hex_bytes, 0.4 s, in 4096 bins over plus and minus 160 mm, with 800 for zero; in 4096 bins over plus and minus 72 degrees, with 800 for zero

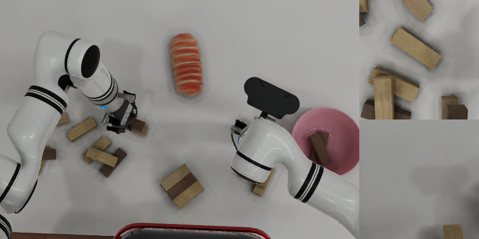R 157 1005 232, 15 94 31, 90 0 -43, 21. L -108 1007 257, 16 98 -7, 37 0 93, 21. Camera 1061, 0 97 25, 100 0 0

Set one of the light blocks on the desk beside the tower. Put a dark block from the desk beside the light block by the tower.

7F78038047FF7FB805FFF4A17CC8E4871809A7FFFF
